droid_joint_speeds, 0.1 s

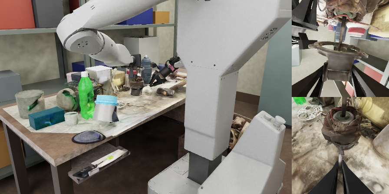R joints -7 -49 43 101 -26 -19 24, 475 -117 57, 38 69 -62, 88 -48 -1, 9. L joints 50 49 -91 -105 -117 11 1, 519 -31 211, 48 -86 -19, 85 50 -13, 53. Camera -489 942 463, 65 -69 -32, -73 -69 0

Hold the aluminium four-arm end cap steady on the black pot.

[0.00, 0.00, 0.00, 0.00, 0.00, 0.00, 0.00, 0.94, -0.01, -0.01, 0.00, 0.02, -0.01, 0.01, -0.01, 0.86]
